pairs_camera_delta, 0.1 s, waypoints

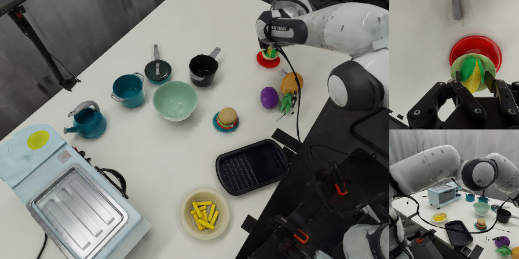R 329 -345 1120, 7 31 95, -98 18 2, 47. Camera 890, 0 -45 -89

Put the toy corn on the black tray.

position x=+1 y=+0 z=+6 rotation rx=+0.4 ry=-0.7 rz=-1.6 grip=-1
